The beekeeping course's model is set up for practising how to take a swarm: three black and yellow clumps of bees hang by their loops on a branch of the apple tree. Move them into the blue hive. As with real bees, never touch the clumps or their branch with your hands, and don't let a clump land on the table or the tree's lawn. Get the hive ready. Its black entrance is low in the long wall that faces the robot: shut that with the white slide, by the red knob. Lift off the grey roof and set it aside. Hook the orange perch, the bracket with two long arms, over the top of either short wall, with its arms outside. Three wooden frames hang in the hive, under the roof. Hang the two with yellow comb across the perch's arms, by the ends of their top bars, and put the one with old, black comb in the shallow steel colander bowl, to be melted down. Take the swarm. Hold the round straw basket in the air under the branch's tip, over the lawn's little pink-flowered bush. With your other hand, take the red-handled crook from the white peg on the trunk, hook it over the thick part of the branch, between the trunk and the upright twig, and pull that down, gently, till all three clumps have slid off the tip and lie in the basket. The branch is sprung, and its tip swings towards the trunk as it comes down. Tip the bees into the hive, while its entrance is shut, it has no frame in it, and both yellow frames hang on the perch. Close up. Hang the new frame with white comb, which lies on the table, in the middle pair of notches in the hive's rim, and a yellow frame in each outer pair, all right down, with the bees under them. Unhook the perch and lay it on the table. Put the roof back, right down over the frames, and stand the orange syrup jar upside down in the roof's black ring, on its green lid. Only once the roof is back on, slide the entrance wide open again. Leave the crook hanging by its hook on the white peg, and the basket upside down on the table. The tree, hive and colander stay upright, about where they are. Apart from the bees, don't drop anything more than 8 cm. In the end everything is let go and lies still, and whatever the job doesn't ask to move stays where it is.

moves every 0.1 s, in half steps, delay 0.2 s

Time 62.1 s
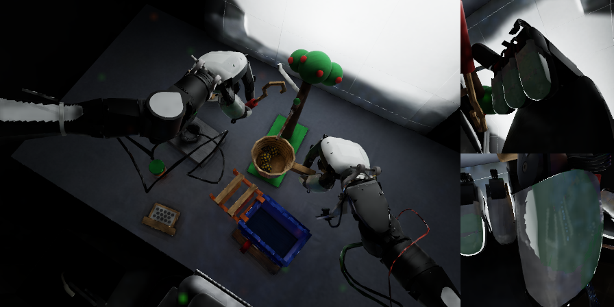C568 R544665305427565521468495405015 L511639335577562483522500598015

L505496495
L505496495
L503496497
L502498499
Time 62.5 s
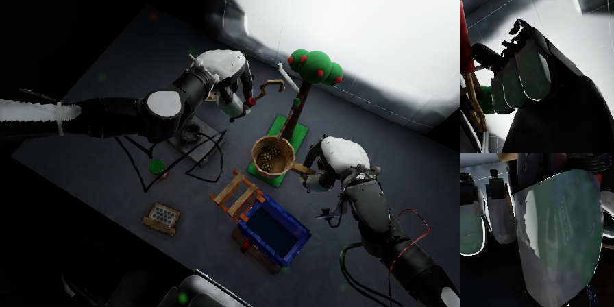C568 R544665305427565521468495405015 L511639335577562483522499597015

hold
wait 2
R507472504511494497490
R513446506522488494490
R521426498527484493490
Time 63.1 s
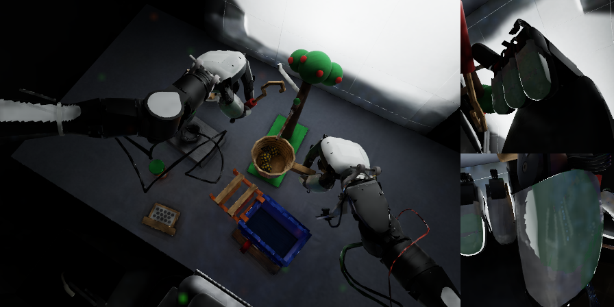C568 R544663305427565521470497405015 L511639334577562482523499597015

R521420485527480491490
R520426466522476488490
R520432452517474484490
R527446435508476479490
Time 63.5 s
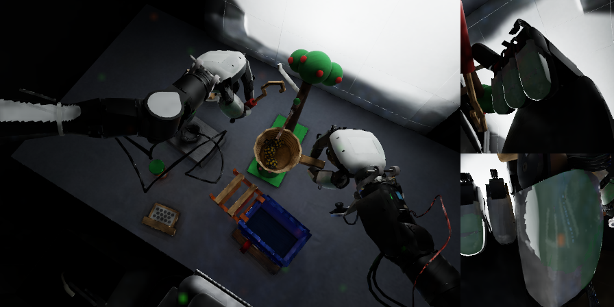C568 R546647303427566521489519402015 L511639334577562482523499597015

R535458427505480476490
R546472424499488473490
R555482424495494472490
R539480442509500469490
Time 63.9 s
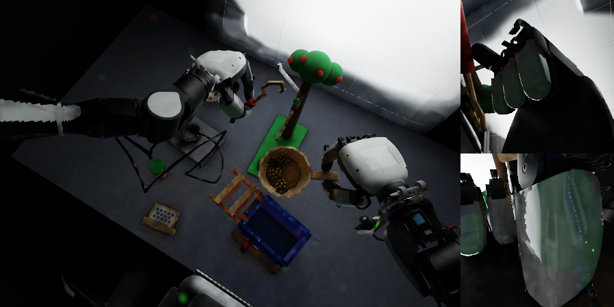C568 R550640291436575513506522403015 L511639334577562482523499597015

R523474463524502465490
R491472473529496471490
R474472480530490473490
R467474491532484476490
